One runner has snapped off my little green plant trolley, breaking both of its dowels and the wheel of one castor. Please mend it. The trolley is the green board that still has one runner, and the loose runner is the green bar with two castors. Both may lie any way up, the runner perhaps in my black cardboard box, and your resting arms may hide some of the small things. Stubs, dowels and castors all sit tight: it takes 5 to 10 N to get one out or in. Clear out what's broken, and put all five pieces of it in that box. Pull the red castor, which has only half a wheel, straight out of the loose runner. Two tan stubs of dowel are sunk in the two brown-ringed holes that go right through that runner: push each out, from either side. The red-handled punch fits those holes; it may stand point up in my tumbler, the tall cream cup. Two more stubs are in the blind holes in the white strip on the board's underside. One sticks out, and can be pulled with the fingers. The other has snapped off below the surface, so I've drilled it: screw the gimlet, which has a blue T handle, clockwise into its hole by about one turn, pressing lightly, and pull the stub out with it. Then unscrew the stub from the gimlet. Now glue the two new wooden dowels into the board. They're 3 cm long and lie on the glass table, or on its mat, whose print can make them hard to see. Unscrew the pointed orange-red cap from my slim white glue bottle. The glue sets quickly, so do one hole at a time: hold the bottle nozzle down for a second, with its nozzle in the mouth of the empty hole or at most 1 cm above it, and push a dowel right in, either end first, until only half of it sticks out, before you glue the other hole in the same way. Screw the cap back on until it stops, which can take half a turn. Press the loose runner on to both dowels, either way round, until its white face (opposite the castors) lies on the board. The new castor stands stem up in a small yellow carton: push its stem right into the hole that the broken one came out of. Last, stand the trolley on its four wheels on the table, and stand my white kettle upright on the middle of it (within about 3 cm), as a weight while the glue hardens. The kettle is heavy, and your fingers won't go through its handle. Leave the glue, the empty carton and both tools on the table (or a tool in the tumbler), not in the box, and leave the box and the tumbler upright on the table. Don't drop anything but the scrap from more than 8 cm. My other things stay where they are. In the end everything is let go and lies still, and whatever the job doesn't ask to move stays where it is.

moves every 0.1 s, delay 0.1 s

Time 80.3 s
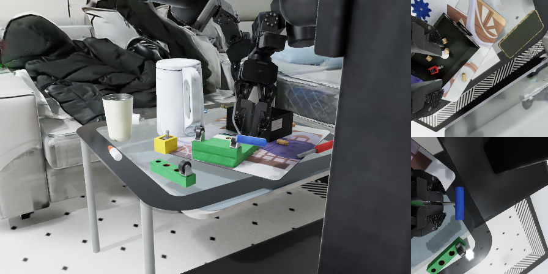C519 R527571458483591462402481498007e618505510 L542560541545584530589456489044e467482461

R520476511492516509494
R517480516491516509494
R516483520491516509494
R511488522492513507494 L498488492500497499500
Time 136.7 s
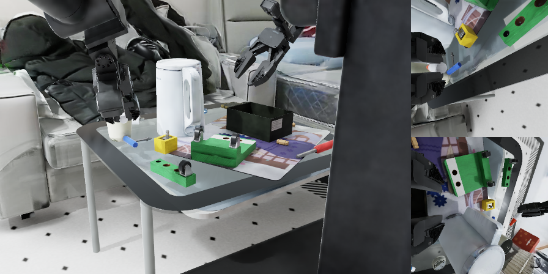C519 R525552527438574473437473573043e644483517 L451567482506579560402516489015e443470373

R485478486499495500500 L505468503503518494490
R484477487499495500500 L505470504504518495490
R485478487499495500500 L506473504505517494490
R488483490500497501500 L509477506506516494490
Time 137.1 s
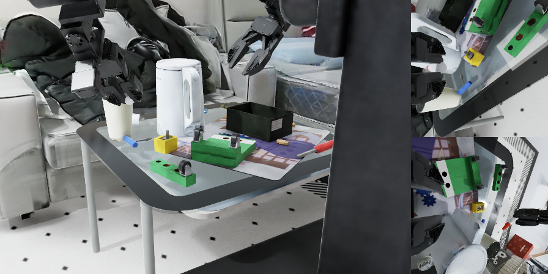C519 R520544522441574468432475569043e641484519 L456555484531574560405526517015e440463374

R492489493e495506500 L511480507507516494490
R494493494500498500500e495506499 L517483510508516493490
R494492495 L519487512509515493490
R494492496500498501500 L523492513510514492490
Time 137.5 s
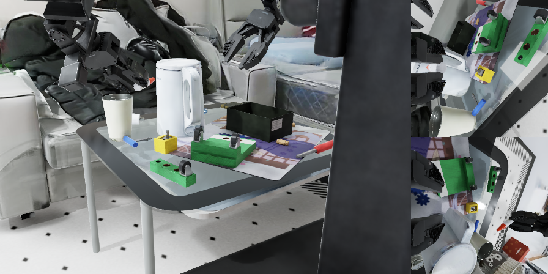C519 R518540519441574467431475567043e639485519 L463548487552563558415532542015e440467376

R494492495 L525494513511514492490
R494492495499498500500 L529498515512514492490
R494491495 L530501517512513492490
R493492495500498501500 L532504517513512491490
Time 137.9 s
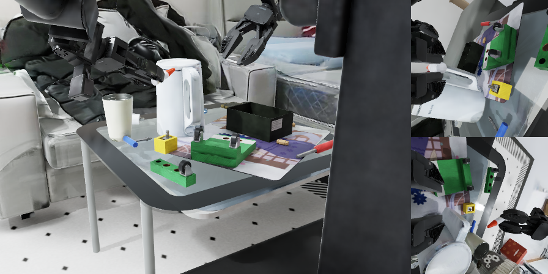C519 R517538518442574465429475566043e638486520 L473547492568549555427532561015e443478380

R494492494 L532504517513511492490
R496495495 L520504511508506495490
R496495496500498500500 L520503512509505494490
R495494495 L526504514512508493490
